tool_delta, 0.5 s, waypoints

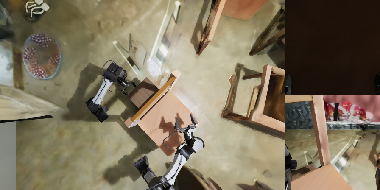R 266 1064 -57, -22 10 97, 98 2 22, 98. L -90 1522 158, 73 29 -63, 68 -18 71, 98. Camera 1667, 0 100 8, 100 0 0

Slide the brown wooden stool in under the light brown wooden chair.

R500500500 L504541503502505504501
